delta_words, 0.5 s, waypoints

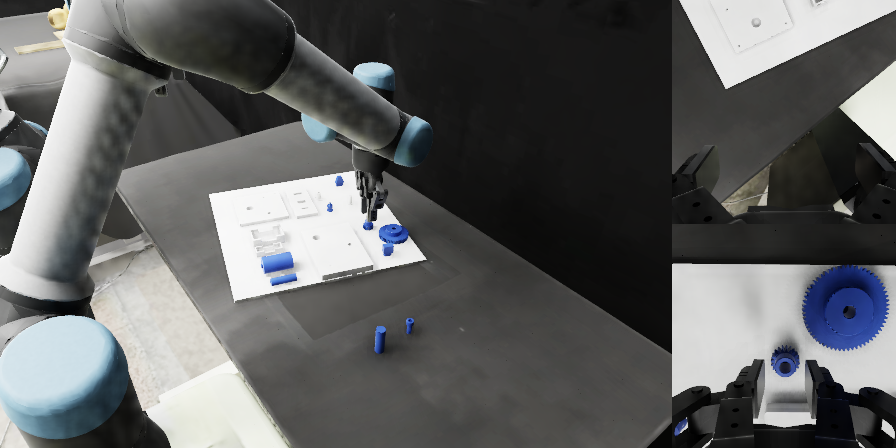R 70 604 915, 0 100 0, 31 0 -95, 27. L -311 345 949, 0 100 -1, -10 -1 -99, 85. Camera 660, 0 57 82, 100 0 0

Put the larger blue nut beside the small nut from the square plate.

R down 16 tipaway 1 tipleft 1 open 1
